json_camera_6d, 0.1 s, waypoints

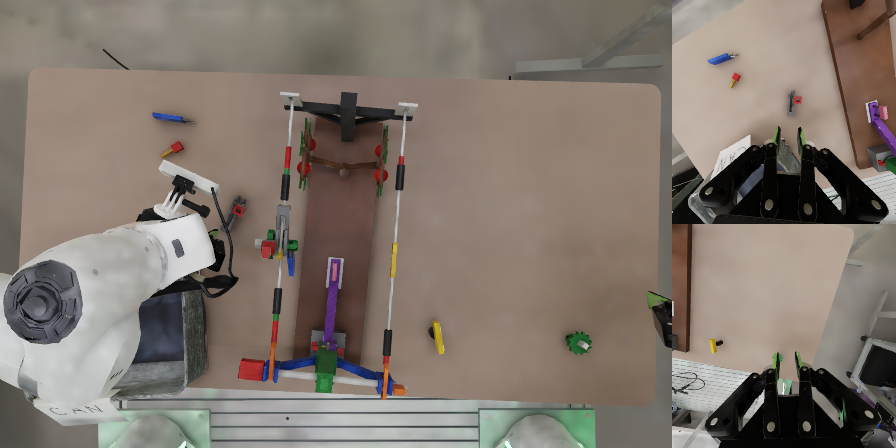R 441 100 600, -2 -14 99, 96 -27 -2, 31. L -213 14 721, 11 -16 98, 90 44 -3, 32. Camera 852, -2 -2 -100
{"right": {"position": [0.441, 0.100, 0.600], "rotation": [-0.267, -0.953, -0.141, 0.964, -0.267, -0.023], "gripper": 0.031}, "left": {"position": [-0.213, 0.014, 0.721], "rotation": [0.422, -0.886, -0.192, 0.900, 0.435, -0.031], "gripper": 0.032}}

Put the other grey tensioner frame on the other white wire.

{"right": {"position": [0.441, 0.100, 0.600], "rotation": [-0.267, -0.953, -0.141, 0.963, -0.267, -0.022], "gripper": 0.032}, "left": {"position": [-0.210, 0.015, 0.749], "rotation": [0.411, -0.890, -0.198, 0.905, 0.425, -0.034], "gripper": 0.032}}
